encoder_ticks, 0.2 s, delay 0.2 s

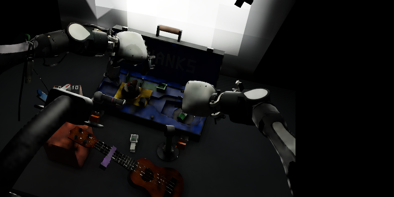R joints -22 -69 89 -99 46 -25, 529 -155 89, 2 2 -100, 16 99 2, 32, tips -48 -100 66, -48 -42 71, -30 -74 2, -42 -74 -12, -52 -71 -29. L joints 24 -78 99 116 -25 -35, 562 85 120, -8 -8 -99, 67 -74 0, 69, tips 7 -116 80, 8 -23 82, 18 -73 14, 36 -72 6, 55 -70 -2. Camera -148 -204 938, 60 20 -77, 31 -95 0
1801,1262,3063,925,2577,1769,32,-48,-100,66,-48,-42,71,-30,-74,2,-42,-74,-12,-52,-71,-29,2320,1163,3179,3368,1762,1653,69,7,-116,80,8,-23,82,18,-73,14,36,-72,6,55,-70,-2

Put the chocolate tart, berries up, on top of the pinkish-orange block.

1786,1192,3184,928,2656,1729,29,-48,-100,66,-48,-42,71,-30,-74,2,-42,-74,-12,-52,-71,-29,2320,1163,3179,3368,1762,1653,75,7,-116,80,8,-23,82,18,-73,14,36,-72,6,55,-70,-2
